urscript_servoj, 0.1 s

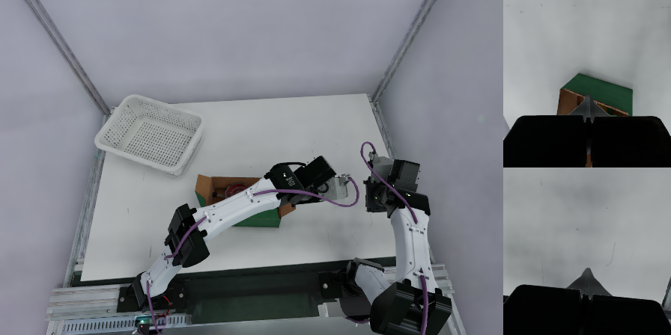R joints -21 60 47 -47 -10 -19, 224 -374 118, 51 -1 -86, 0 -100 2, 0. L joints -66 128 127 -57 -7 29, 255 -158 155, 31 -42 -85, -94 -4 -33, 0. Camera -85 13 959, 48 -3 -88, -6 -100 0
servoj([-0.3639, 1.0388, 0.8163, -0.8214, -0.1750, -0.3249]) # right
rq_move(255) # right
servoj([-1.1458, 2.2290, 2.2092, -0.9924, -0.1247, 0.5023]) # left
rq_move(255) # left

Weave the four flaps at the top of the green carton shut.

servoj([-0.3857, 1.0071, 0.8284, -0.7293, -0.2461, -0.3020]) # right
servoj([-1.1302, 2.1275, 2.0365, -0.9132, -0.1385, 0.4971]) # left
